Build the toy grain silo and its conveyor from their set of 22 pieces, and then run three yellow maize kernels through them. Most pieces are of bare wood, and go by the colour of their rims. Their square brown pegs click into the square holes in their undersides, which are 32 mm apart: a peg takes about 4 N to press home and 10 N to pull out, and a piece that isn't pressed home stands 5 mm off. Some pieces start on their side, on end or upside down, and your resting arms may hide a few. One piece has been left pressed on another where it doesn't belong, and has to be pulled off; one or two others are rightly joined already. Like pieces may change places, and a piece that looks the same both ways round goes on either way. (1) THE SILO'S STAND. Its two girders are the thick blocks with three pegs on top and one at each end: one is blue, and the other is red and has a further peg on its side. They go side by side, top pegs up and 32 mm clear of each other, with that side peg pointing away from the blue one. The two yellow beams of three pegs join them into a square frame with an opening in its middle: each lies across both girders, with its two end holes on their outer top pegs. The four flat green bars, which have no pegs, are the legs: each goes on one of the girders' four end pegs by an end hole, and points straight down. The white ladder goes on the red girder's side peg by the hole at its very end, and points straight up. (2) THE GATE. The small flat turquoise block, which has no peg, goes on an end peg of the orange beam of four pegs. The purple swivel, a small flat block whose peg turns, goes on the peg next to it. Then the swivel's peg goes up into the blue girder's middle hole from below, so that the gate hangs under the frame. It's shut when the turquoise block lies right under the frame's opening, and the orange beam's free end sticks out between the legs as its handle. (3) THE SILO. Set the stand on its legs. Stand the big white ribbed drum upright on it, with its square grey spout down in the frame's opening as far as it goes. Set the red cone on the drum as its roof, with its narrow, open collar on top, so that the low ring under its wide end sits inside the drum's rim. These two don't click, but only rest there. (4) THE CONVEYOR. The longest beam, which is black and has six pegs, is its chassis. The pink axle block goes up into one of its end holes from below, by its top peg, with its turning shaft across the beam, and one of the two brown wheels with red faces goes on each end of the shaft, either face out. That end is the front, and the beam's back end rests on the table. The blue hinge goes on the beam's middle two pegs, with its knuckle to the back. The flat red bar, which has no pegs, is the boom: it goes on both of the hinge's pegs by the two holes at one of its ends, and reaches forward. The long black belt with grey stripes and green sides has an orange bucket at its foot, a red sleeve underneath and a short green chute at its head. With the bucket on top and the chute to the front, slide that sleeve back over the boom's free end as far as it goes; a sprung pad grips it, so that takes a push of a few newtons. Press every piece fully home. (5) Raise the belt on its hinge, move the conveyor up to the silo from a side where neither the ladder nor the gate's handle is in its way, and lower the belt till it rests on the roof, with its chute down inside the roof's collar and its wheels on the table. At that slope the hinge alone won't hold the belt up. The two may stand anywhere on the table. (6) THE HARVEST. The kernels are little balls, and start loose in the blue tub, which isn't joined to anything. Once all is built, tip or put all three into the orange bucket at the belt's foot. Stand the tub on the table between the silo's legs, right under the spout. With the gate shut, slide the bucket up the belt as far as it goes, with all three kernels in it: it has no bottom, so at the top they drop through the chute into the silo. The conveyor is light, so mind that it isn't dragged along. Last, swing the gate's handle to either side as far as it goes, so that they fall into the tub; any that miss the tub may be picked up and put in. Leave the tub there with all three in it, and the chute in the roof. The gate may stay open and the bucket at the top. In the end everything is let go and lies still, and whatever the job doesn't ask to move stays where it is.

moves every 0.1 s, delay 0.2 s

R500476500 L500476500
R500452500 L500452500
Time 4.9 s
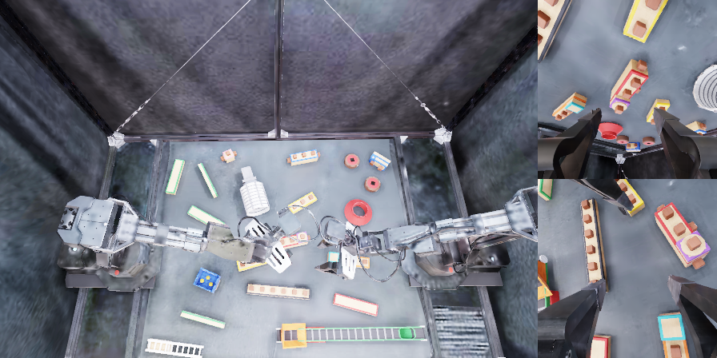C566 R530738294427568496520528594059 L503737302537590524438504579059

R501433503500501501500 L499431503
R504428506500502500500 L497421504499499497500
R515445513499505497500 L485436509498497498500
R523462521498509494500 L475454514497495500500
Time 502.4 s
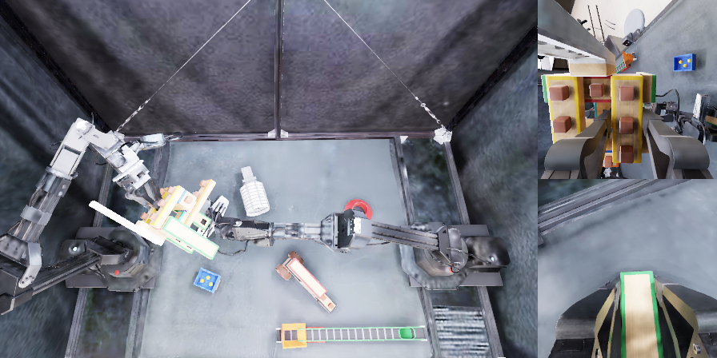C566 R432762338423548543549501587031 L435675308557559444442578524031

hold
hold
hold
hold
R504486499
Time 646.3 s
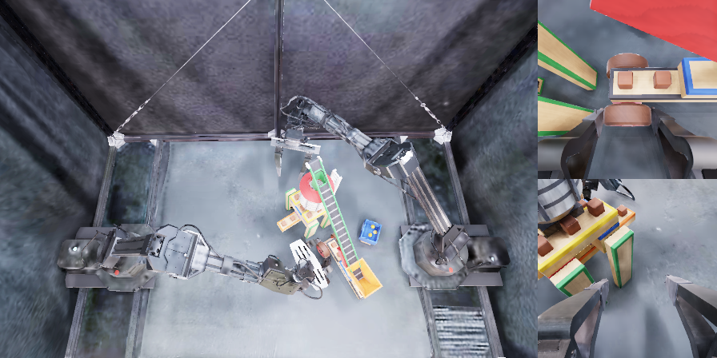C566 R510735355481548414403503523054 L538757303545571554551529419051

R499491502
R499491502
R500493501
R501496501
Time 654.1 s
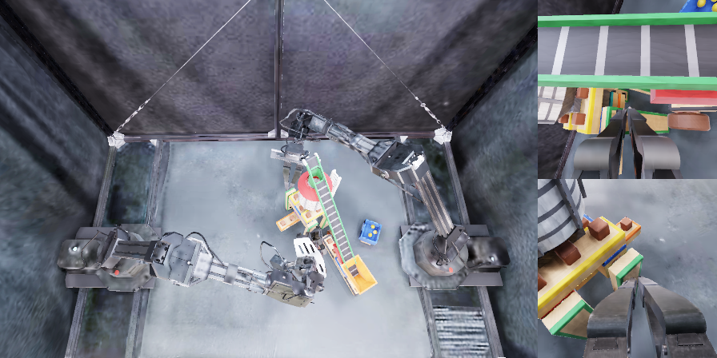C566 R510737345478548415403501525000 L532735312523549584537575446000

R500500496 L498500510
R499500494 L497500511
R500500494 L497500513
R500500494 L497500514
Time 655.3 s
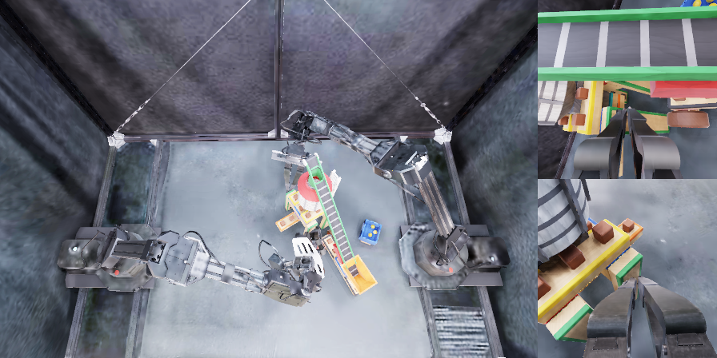C566 R510737344477548415403501526000 L532735312525549583536575445000

R499500495 L497500517501496501500
R499500495 L497500517501496501500
R499500495 L497500517501496500500
R499499496 L496500518501496500500
R498500496 L496500519501496501500
R497500497 L495500520501496501500
R497500498 L494500521501496500500
R497501499 L495500521501496500500
R497501499 L495500522501496500500
R496502498 L495500523501496500500
R497502499 L495501524501496501500
R496503499 L495500524500496501500
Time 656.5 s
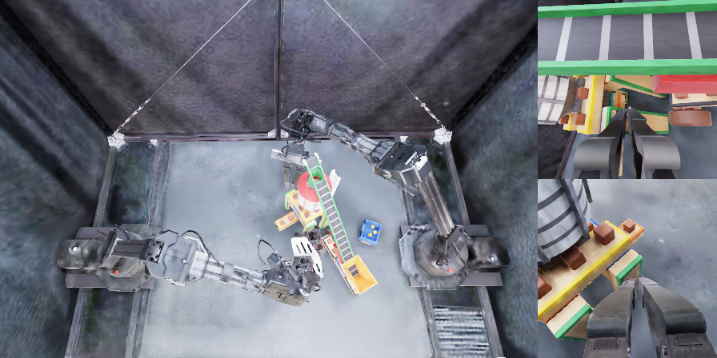C566 R510737345478549416403499525000 L531735312525549583536575445000

R496503500 L495501525500496500500
R496503500 L495500526501496500500
R496503500 L495499525501495500500
R497503500 L495500525501495500500
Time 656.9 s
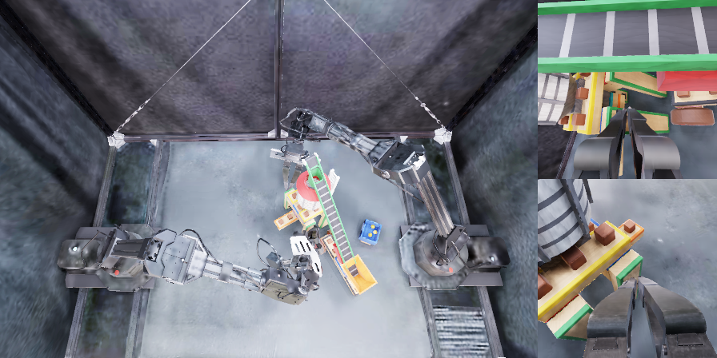C566 R509737345478549416403499525000 L530735313526549583536575445000

R498503499 L495500524501495501500
R498503498 L496500523501495501500
R498503498 L496500523501495500500
R498503498 L496500523501495500500
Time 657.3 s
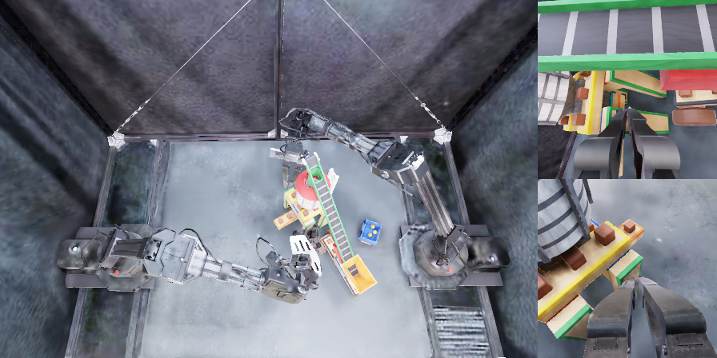C566 R509736345478549416403499525000 L530735314526549583536575445000

R498503498 L496500524501495500500
R499503498 L496500523501495501500
R499502498 L496500523501496501500
R499502498 L496500523501495501500
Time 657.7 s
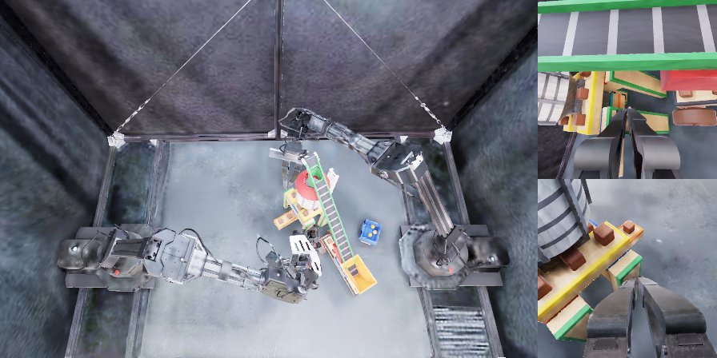C566 R509737345478548415403500525000 L530735314526549583536575445000

R499502499 L496500523500495500500
R499502499 L495500524500495500500
R498502500 L495501525500495500500
R498501501 L495501525501495501500
R499501502 L494501526501495501500
R499501503 L495501522501495501500
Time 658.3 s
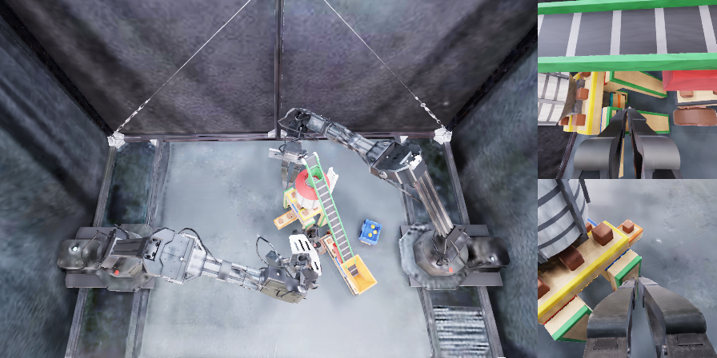C566 R508737345478548415403500525000 L530734314526549583536575444000

R499500504 L496501519501495500500
R499500505 L497501516501495500500
R500500506 L498502513500495501500
R500499508 L499502510500495501500
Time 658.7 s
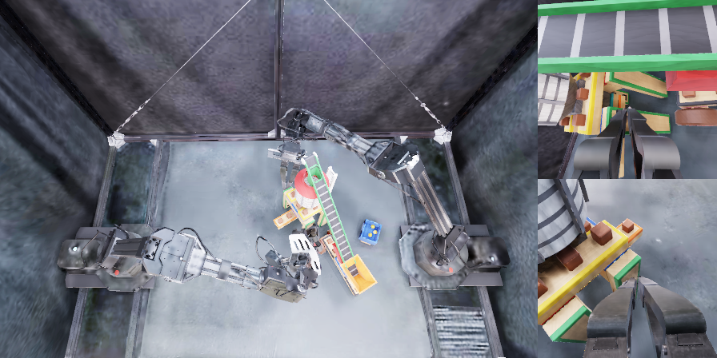C566 R508737346479548415403501524000 L530734314526549583536575445000

R501499508 L501503507501496501500
R501499509 L502505506501497501500
R501499511 L502507503
R500499513 L504507498
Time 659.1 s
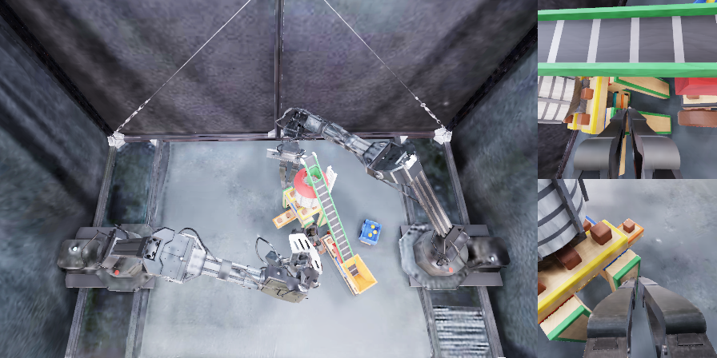C566 R507737346481548414403501523000 L529733315524549584538575446000

R499498515 L505507495
R501496518501503501500 L504505489
R502495519501503501500 L502503485
R503495520501503501500 L501502481
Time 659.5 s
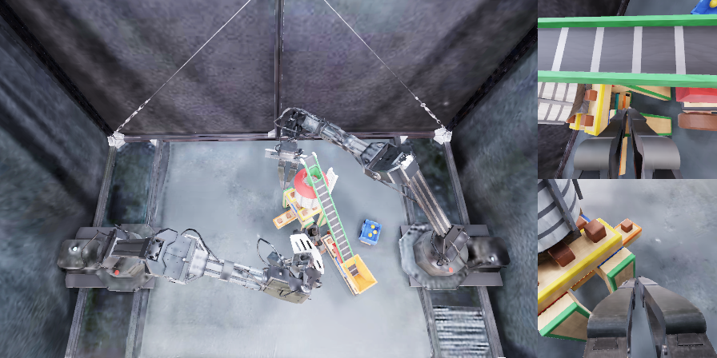C566 R506738346482547414402502522000 L530732315522548585540575447000

R504496518501504501500 L501505483500502502500
R505496518501504501500 L502505484500502502500
R505495519501504501500 L502505487
R506496520501504501500 L501504487
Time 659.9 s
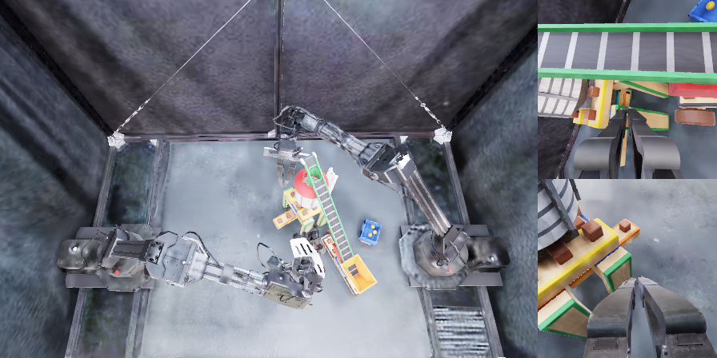C566 R506737347483547414402502521000 L530730312521548585540575447000

R506496521501504501500 L501505485
R506496521501504501500 L501504485500502502500
R506495520501504501500 L502504485
R506496519501505501500 L502505488
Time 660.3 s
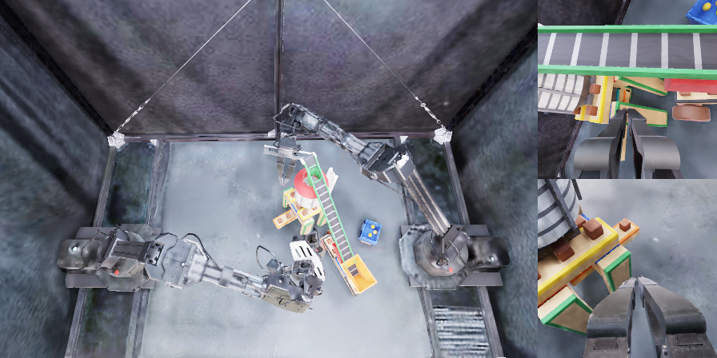C566 R506736349483547414402502520000 L529729309521548585540575448000

R505497518501505501500 L502506491
R505498516501505501500 L503507492
R505497516501504501500 L503507492
R505498516501504501500 L502508493
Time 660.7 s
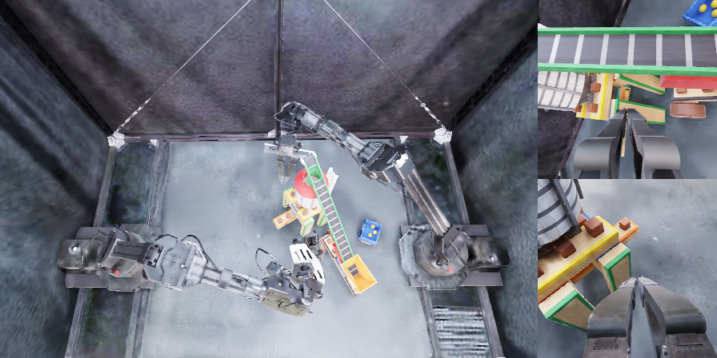C566 R506736350483547414402502521000 L529728308521548585540575447000

R505498516501504501500 L502508493
R505499513501504501500 L502507494
R503499508 L502505496
R501499502 L501502499
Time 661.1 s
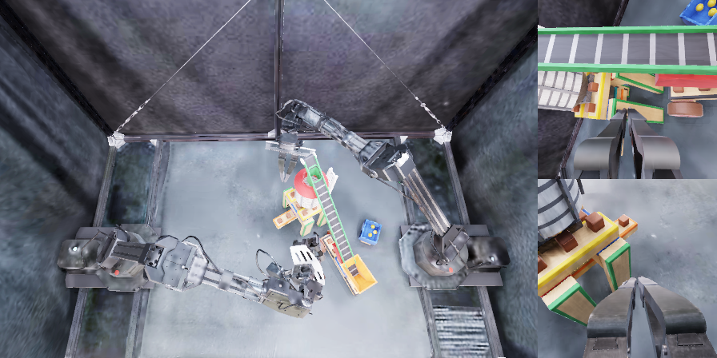C566 R507735352480548414403501523000 L529729307521549585539575447000

R500498499
R499497498
R500497499
R500497499
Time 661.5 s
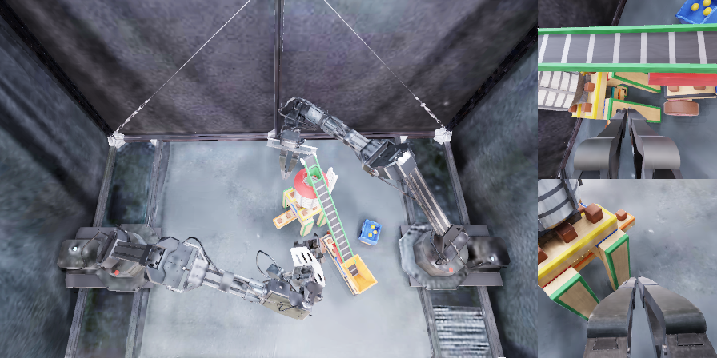C566 R507736354478548415403501525000 L530730306521549585539575447000

R500497499
R500498499
hold
hold
hold
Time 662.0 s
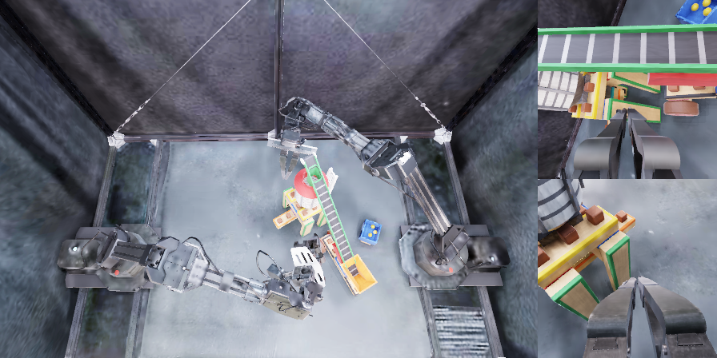C566 R507735354478548415403501525000 L530730306521549585539575447000

hold
R515484499500500499540
R529468497500501500540
R543461496500502500540
R552465499499504500530
R552479500499504499517
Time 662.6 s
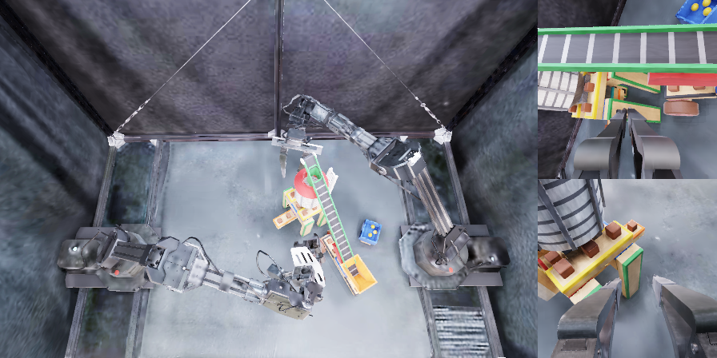C566 R513728352479548415403500524035 L530730306521549585539575447000

R547489498499504499507
R543497496499503498500
R542501496499503498500
R543503497499503498500
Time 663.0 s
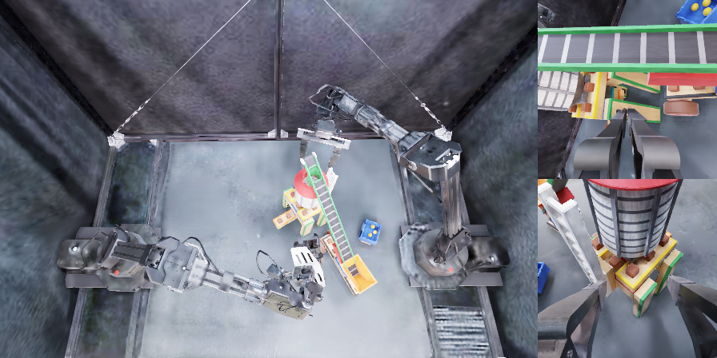C566 R528720352475548416404500528058 L530730306521549585539575447000

R542504498498503499500
R543504497498503499500
R543504497498503499500
R542505497498503498500
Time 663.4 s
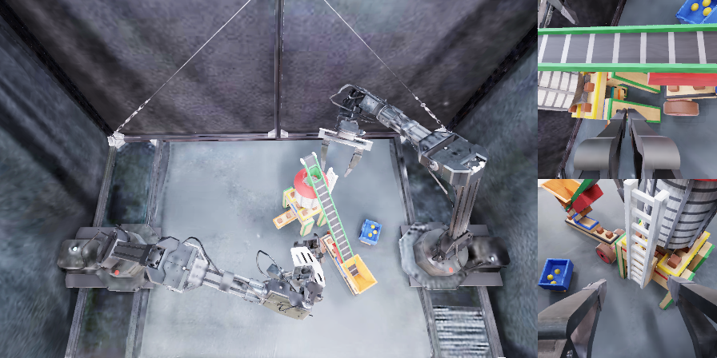C566 R544719351472549417405499531058 L530730306521549585539575447000

R542510497498503498500
R542514496498503498500
R541516496497503498500
R537524497497503498500
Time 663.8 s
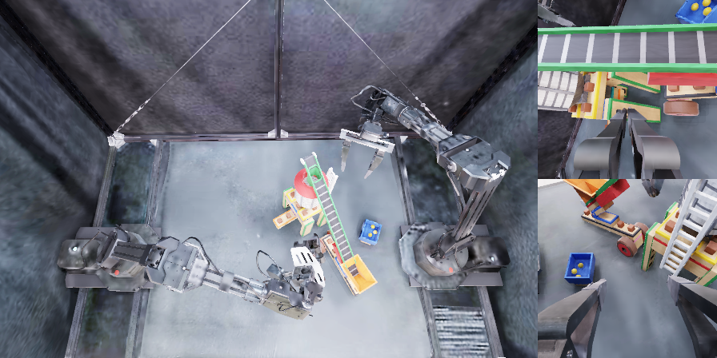C566 R558720350470549418406499534058 L530730306521549585539575447000

R533531497497502498500
R530534497497502498500
R526537496497502498500
R524541494496501498500
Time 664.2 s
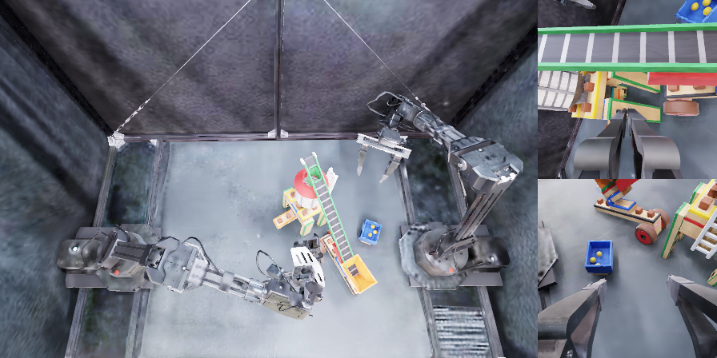C566 R569725349468549419407499536058 L530730306521549585538575447000

R523542493496501498500
R516538482496501499500
R511533473496501499500
R507528470495501498500
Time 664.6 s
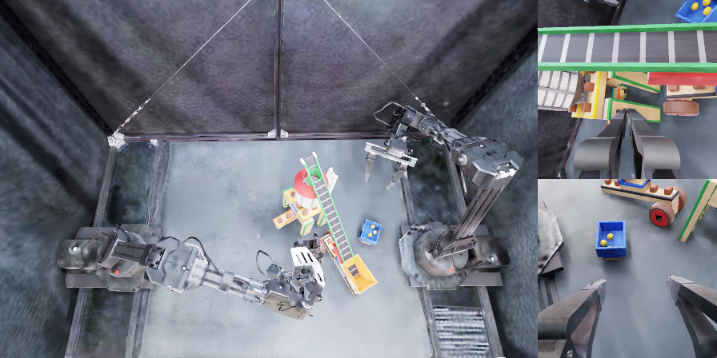C566 R578737348467551420407498538058 L530730306521549585538575447000

R505520478496500498500
R502515480497500499500
R500513480497499499500
R499512480496499499500
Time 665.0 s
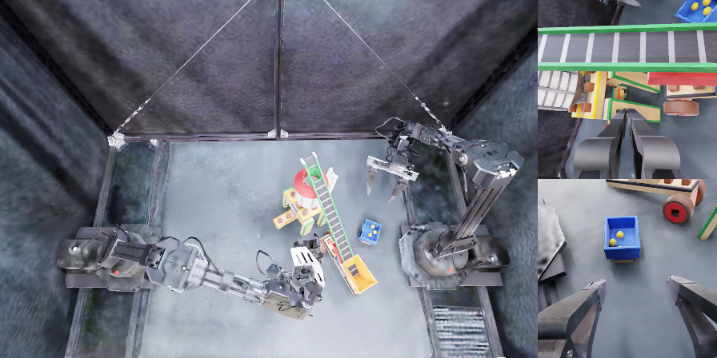C566 R580745340466550420408499539058 L530730306521549585538575447000

R499511482496499499500
R499509484496499499500
R500508486496500499500
R500508487496499499500
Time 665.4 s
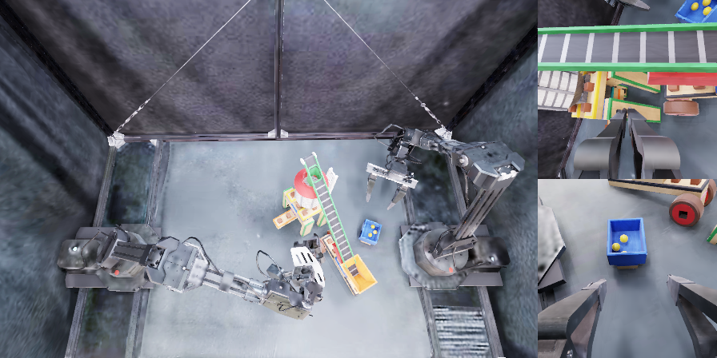C566 R580748336466550420408499539058 L530730306521549585538575447000

R500508487496499499500
R500507487497499499500
R500507488496499499500
R501505491496499499500
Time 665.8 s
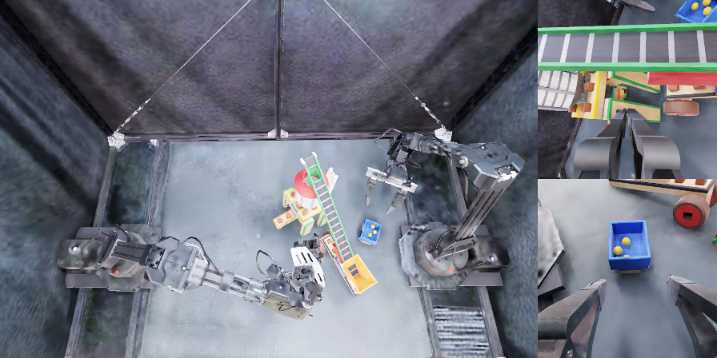C566 R580749333466550421408499539058 L530730306521549585538575447000

R501504493496499499500
R501504494496500499500
R501504494496500499500
R501504494496499499500
R501504495497499499500
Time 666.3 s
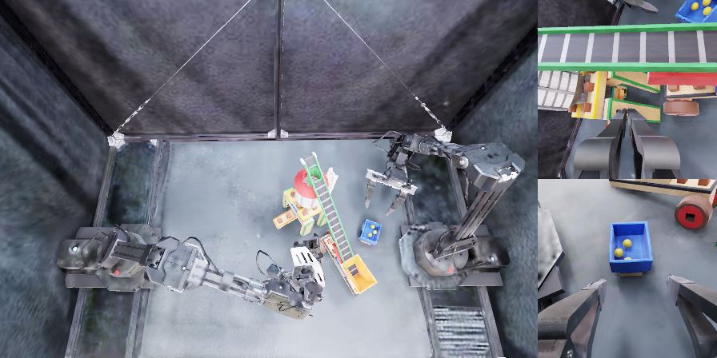C566 R579750332466550421408499539058 L530730306521549585538575447000

R501503497
R501502497
hold
hold
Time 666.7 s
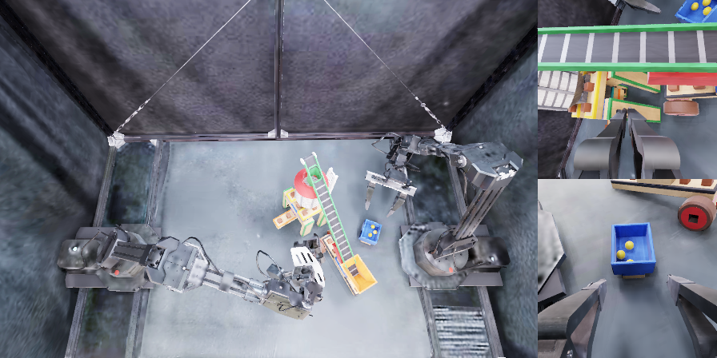C566 R580750331466549419408501539058 L530730306521549585538575447000

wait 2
R499501498
R498502495
R498504494
R498504493499500500500
R497504493
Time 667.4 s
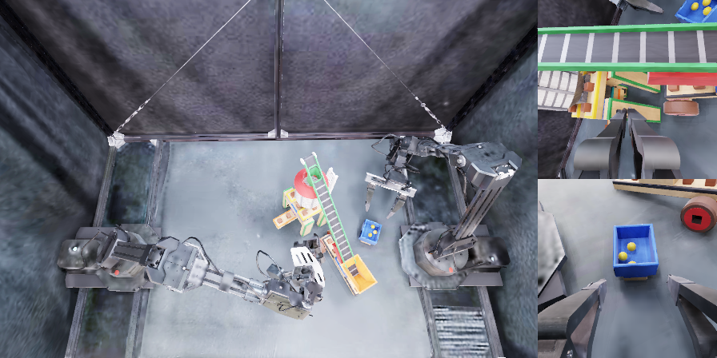C566 R580751329467548419408501538058 L530730306521549585538575447000

R497504493
R497504493
R497504493
R497503494
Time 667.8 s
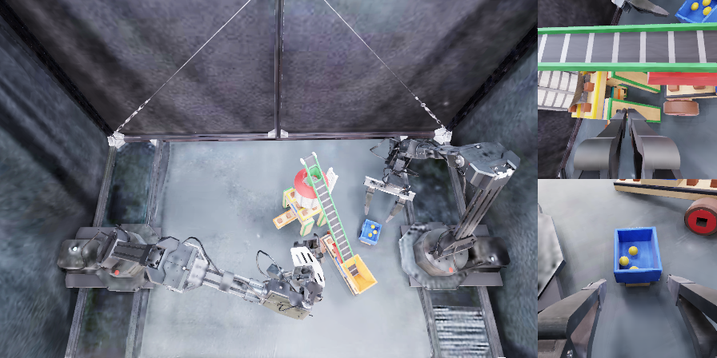C566 R579752327467548418407502538058 L530730306521549585538575447000

R497504494
R497504494
R497504493
R497504493
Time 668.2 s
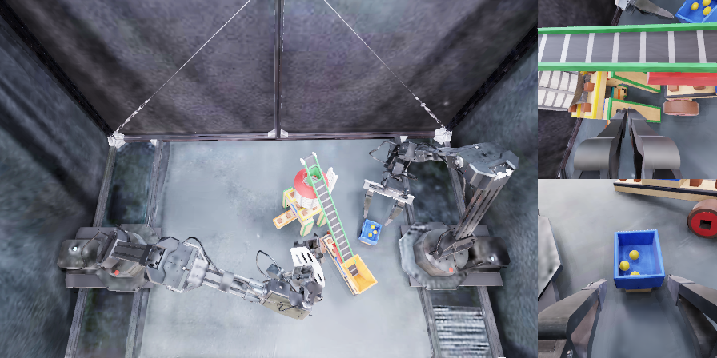C566 R578754325467548418407502538058 L530730306521549585538575447000

R497505493
R497505492
R497503494
R497503495
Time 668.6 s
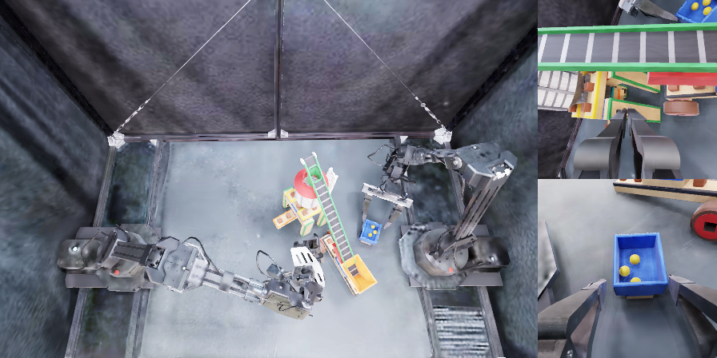C566 R577755322467548418407501538058 L530730306521549585538575447000

R497503494
R497504493
R497505493
R497504494
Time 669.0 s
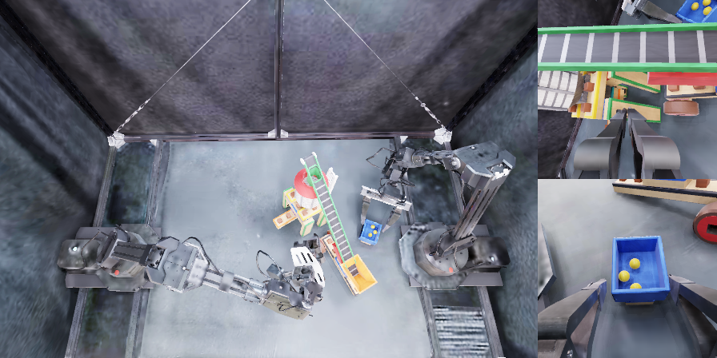C566 R576756320467548418407501538058 L530730306521549585538575447000

R498502498
R498501502501501500500
R498501503
R499500503
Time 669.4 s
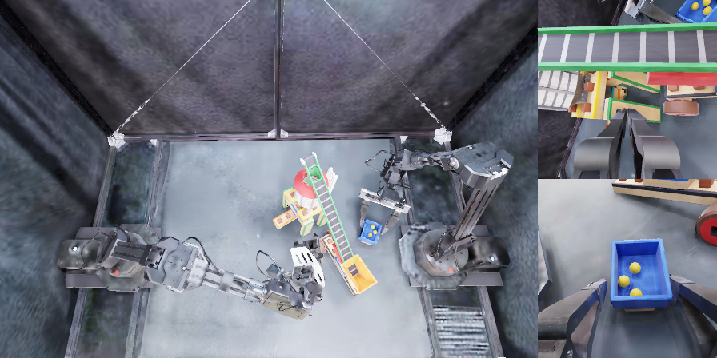C566 R576757319467548418407501538058 L530730306521549585538575447000

R499500502
hold
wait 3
R500499501500500501460
R500500501500500500460
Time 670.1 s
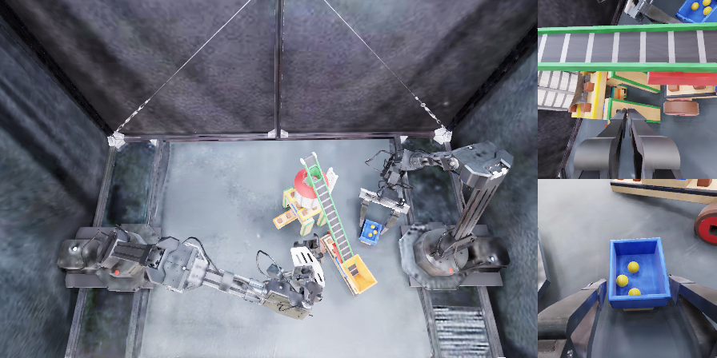C566 R575758319467548419408501538058 L530730306521549585538575447000

R500500502500500500460
R500500501500500500460
R500500501500500500460
hold
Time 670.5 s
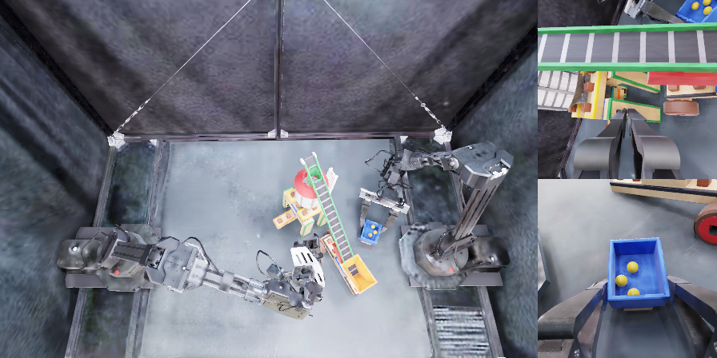C566 R575758319467548419408501539051 L530730306521549585538575447000

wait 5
R500479499
R499458499
R498442496503499499490
R497437495505499499490
R495435494506498499490
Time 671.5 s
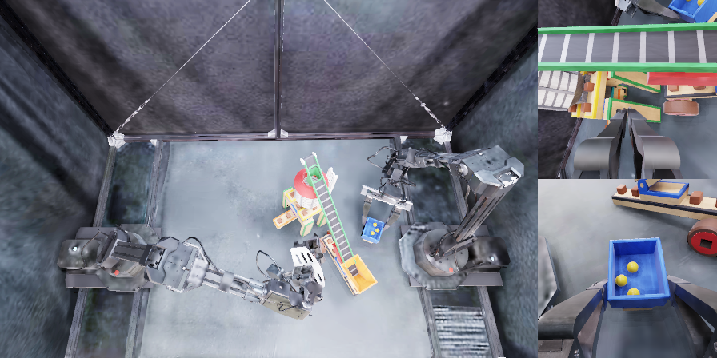C566 R575749319467548419408502539051 L530730306521549585538575447000

R495434493506498499490
R493434491508498499490
R491435489510498498490
R486449483514496496490
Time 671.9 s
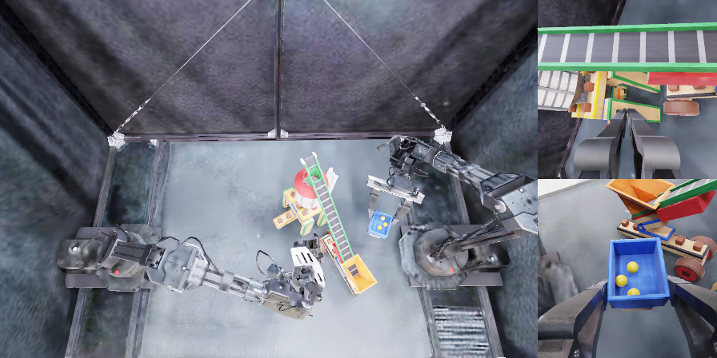C566 R574726317469554422407502538051 L530730306521549585538575447000

R482462478518495495490
R479480475521494495490
R478492475522494495490
R478502476522495494490
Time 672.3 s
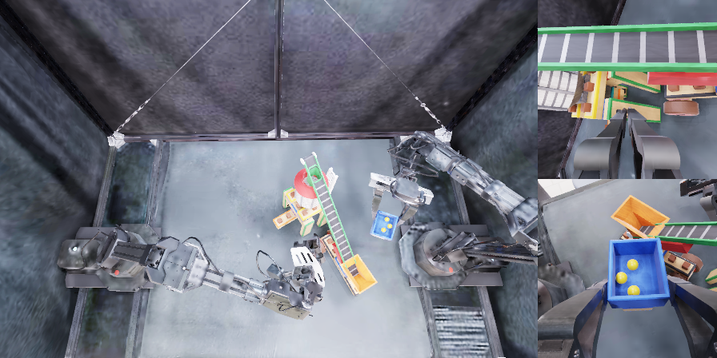C566 R571710312475566429406502535051 L530730306521549585538575447000

R477506476522495495490
R477514476523495495490
R477520477522495495490
R483514485515496498490
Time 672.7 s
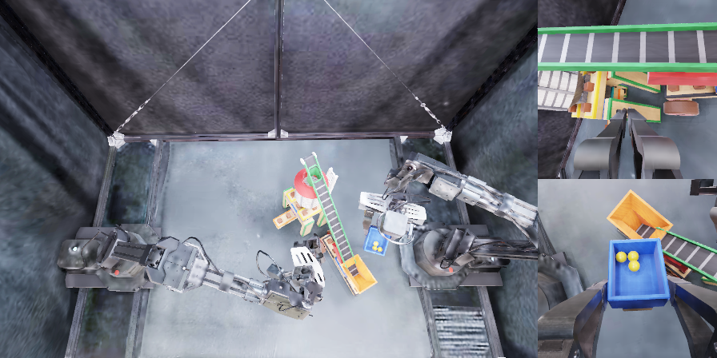C566 R565710302486584448404502529051 L530730306521549585538575447000

R488508493515498498490
R492505500517500497490
R492504497520499497490
R493504496521499496490
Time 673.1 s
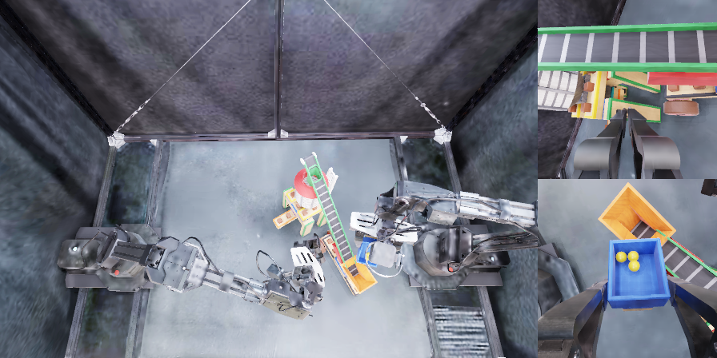C566 R561715296494594467403503526051 L530730306521549585538575447000

R492503496521499496490
R492503497522499497490
R493502496522499497490
R493501494521498496490
